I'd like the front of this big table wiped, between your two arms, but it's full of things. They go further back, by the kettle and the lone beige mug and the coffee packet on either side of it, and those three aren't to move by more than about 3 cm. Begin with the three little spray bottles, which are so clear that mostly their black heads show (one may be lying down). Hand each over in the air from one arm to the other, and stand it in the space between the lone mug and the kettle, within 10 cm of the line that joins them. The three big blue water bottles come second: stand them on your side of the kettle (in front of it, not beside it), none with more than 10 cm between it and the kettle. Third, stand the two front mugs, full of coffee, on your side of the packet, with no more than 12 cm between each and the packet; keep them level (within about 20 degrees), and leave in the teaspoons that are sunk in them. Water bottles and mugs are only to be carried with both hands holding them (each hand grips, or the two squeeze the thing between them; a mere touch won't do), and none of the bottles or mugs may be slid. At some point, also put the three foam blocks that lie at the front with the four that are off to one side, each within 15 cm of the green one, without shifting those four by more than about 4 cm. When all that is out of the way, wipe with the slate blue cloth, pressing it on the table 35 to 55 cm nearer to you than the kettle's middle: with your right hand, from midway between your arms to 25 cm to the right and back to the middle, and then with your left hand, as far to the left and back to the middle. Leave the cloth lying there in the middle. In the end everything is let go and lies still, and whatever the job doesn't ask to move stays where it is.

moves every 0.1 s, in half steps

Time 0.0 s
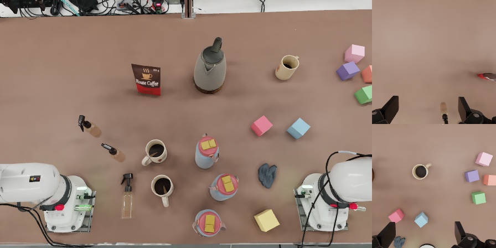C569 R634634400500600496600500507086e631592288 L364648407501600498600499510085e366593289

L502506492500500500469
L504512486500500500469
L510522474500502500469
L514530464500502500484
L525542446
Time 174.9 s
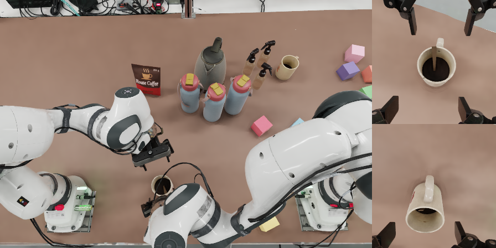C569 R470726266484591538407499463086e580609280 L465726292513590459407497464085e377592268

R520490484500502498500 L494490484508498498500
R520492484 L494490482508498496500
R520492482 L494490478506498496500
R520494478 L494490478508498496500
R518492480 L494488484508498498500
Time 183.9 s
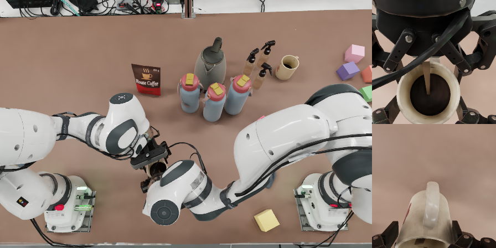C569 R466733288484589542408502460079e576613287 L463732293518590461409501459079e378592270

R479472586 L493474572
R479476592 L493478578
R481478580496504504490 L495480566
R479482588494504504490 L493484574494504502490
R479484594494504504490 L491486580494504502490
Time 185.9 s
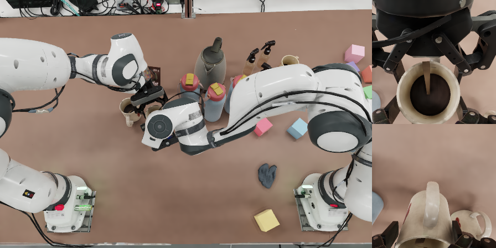C569 R462733345485589543409504460079e578620305 L459731350519591462409502459079e385599301

R503484570492502506490 L515484556492504504490
R507484566492502506490 L521484552492502504490
R511486564492502506490 L525484550494502504490
R509496552494500506490 L522494538494502504490
R506506540494500508490 L518504526494500506490
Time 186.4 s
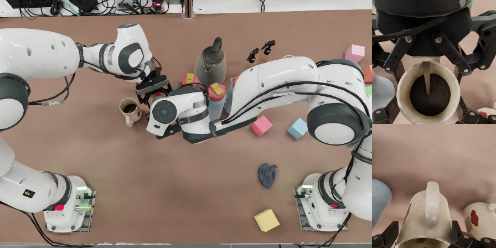C569 R466734356486589543408505461079e579621309 L463733361520590462408503460079e388604309

R498516526494500508490 L512514510494500506490
R494522516494500508490 L506520502494500506490
R492518512496500508490 L504518498496500506490
R492514512496500506490 L504514498
R492508514498500506490 L504506500
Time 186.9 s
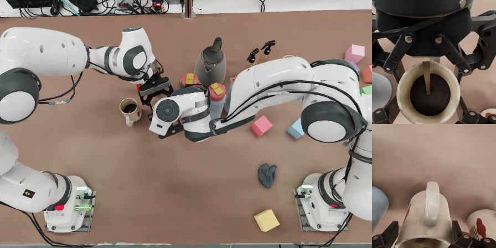C569 R467741357486590540408503460079e578623311 L464740362519589460408501460079e390608314

R490504514500500506490 L502502500
R490502516502500506490 L502498502
R488500516502500506490 L500498502
R488502516502500506490 L500500502
R488502516502502506490 L500500502
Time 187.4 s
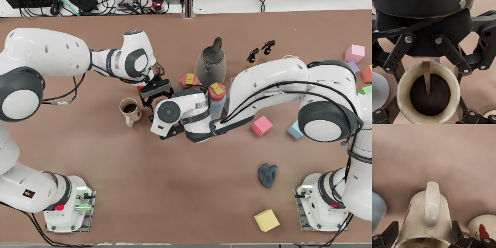C569 R467744357485591540408503460079e577625311 L464743362519590460409501459079e391609316

R488504516502502506490 L500502502
R488506514500502506490 L500504500
R488508514 L500506500
R488512514 L500510500
R488512514 L500510500
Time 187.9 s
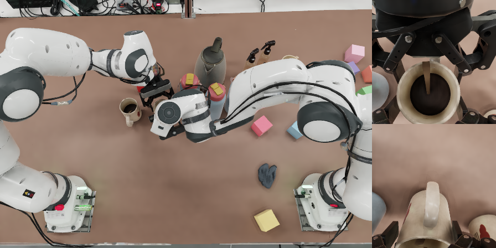C569 R467745357485590540408503460079e577625311 L464743362519590460409501460079e391610316

R488512514 L500510500
R488512512 L500510500
R488512512 L500508498
R488512512 L500508498
R488512512 L500508498
R488512512 L500508498
R488512512 L500508498
R494506506500500502490 L502504498500500502490
R500502500500500500490 L504498500
L504498500
L504498500
R500502500500500500514 L504498500500500500514
R500502500500500500507 L504498500500500500506
R500502500500500500507 L504498500500500500506
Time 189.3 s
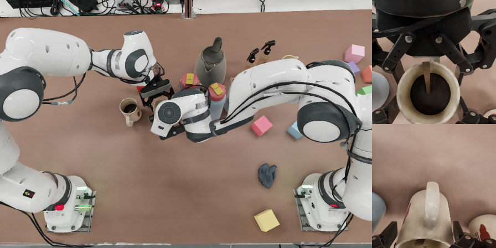C569 R467745357485590541408503460084e577625311 L465744362519590460408501460083e391610316

L504498500500500500505
L496498502
L492496506
R498496502 L490496508
L492496506
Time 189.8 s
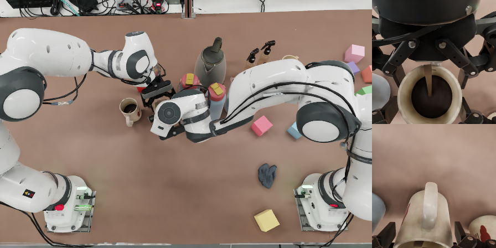C569 R467745357485590541408503460086e577625311 L466744361519590460408502460085e391610316

L492496506
L496496502
L498496500
L500496498
L498496498
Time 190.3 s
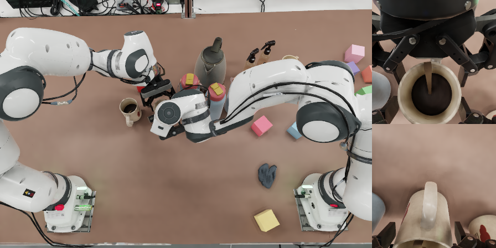C569 R467745357485590541408503460086e577625311 L465744362520590460409502459085e391610317

R504496494 L494492504
R506492490 L492488508
R510478480 L486474518
R514466472 L482462526
R520440462 L478440534
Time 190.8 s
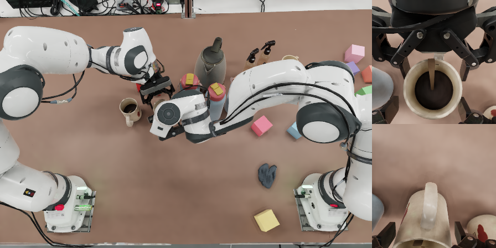C569 R466744356484590541408502460086e577624311 L464741365520589460409502460085e390610316

R527418452 L474420538
R551406439494506496500 L458404530506500504500
R575404429488512492500 L438396515510500508500
R599432427480520488500 L420408493516500510500
R615460431474524486500 L408422473520498512500
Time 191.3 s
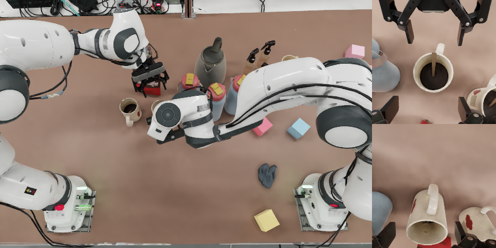C569 R469731347486591538406500466086e582616306 L458726371518591463408502460085e385605311

R615484439474524486500 L406440461520498512500
R617496443472524488500 L401448453520498512500
R617500443472526490500 L398452455522498512500
R615498445474526490500 L404456461522498510500
R619494447474528492500 L404454461524498510500
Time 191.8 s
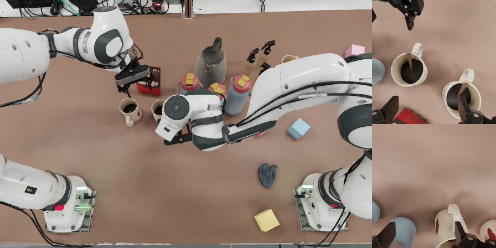C569 R483732340495597525402499481086e589609304 L444717366512595472408500460085e379596294

R623490445476530492500 L402452461524498510500
R619488447478530494500 L406452463524498508500
R623486451480530496500 L404450463524498508500
R625486451482532496500 L404450463526498508500
R618488455484532498500 L408452465526500508500
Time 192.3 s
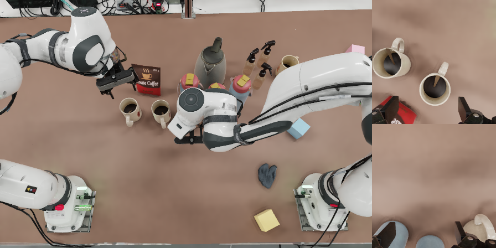C569 R499732334500599513400501499086e597603299 L429708361506598482408498460085e374592276

R622488459486534500500 L410454465524500506500
R624490461488536502500 L412454465524500506500
R618490467490532502500 L420458467522500504500
R622488473494534500500 L428464469520500504500
R624488475494534500500 L434466471518502504500
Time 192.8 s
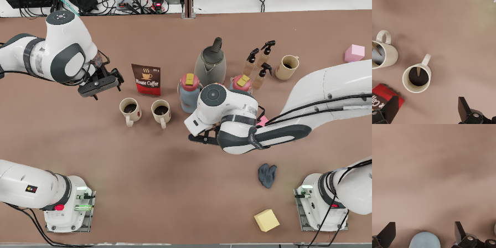C569 R516732330502600506402501519086e606597291 L416701357501600493409498458085e369592259

R616488477496532500500 L444472475514502502500
R618490483498534500500 L454478478512502502500
R622490489498534502500 L462482480510504500500
R616492493500534502500 L470486482508504500500
R620492501500534502500 L476490486506504500500
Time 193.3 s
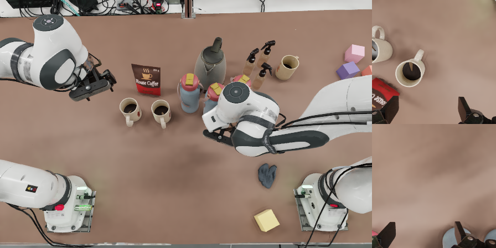C569 R532732329503600503408501539086e613593281 L411698355499600499409499458085e367594250

R622492503500534502500 L480492488
R614494505500532502500 L484494490
R614494509500532502500 L486494490
R614496511500532502500 L486494490
R606496511500530502500 L488494490
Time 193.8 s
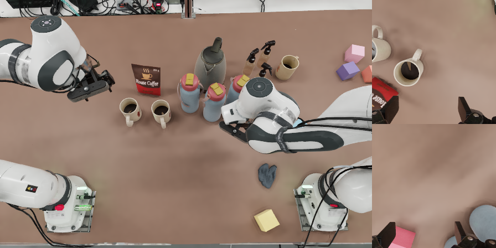C569 R549732332503600501417502556086e619592274 L410698354499600499409499458085e366594249

R608498515500532504500 L492494492
R610500519500532504500 L496496494
R602500517500530504500 L502498496
R596500517500528504500 L506502498
R586498513500526504500 L506502500
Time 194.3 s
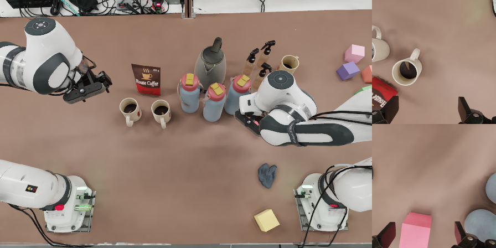C569 R564734338503600500429502570086e622591270 L408697353499600501409500459085e365595246

R576498511500522504500 L508502502
R562496505500518504500 L506502502
R554496503500514504500 L504502502
R548496499500512504500 L504502504
R544496496500510504500 L502502504
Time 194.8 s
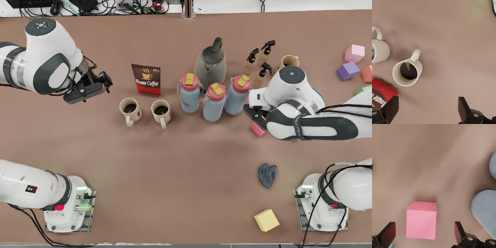C569 R572734342502600500436502577086e624591270 L409697353499600501408500460085e365595246

R538496494500510504500 L502502504
R536496494500508504500 L504502504
R536496494500508504500 L504504504
R536496494500508504500 L504504504
R536496494500508504500 L504502504
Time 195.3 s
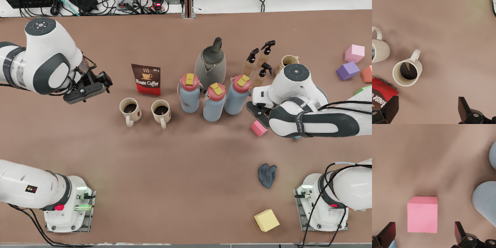C569 R575735344502600500439501580086e624591270 L408697353499600501408500460085e365595246

R532494490500506504500 L504502504
R526494488 L504502504
R522494486 L504500504
R520494484 L504498504
R520494484 L502498504
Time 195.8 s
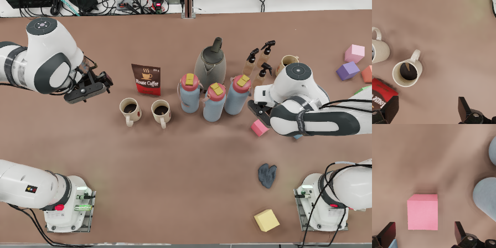C569 R576735344502600499441501581086e624591270 L409697353499600500408499460085e365595247

R520494484
R518492486
R514492492
R506492496
R500496498
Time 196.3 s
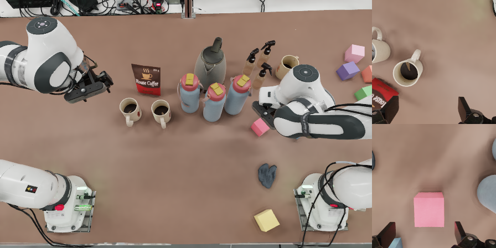C569 R579734343500600500441500581086e626591266 L409697353499600500408500460085e365595247

hold
R496502500
R496504502
R496504502
R496504502
R496504502
R496504502
R496504502
R496504502
R496504502
R496504502
R496504502
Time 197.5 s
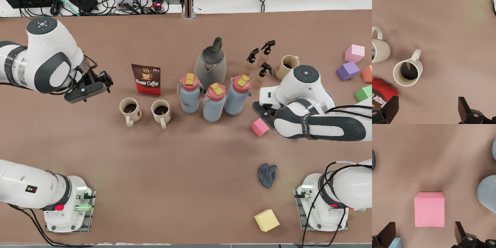C569 R579734342500600500441500581086e626591265 L409697353499600500409500459085e365595247

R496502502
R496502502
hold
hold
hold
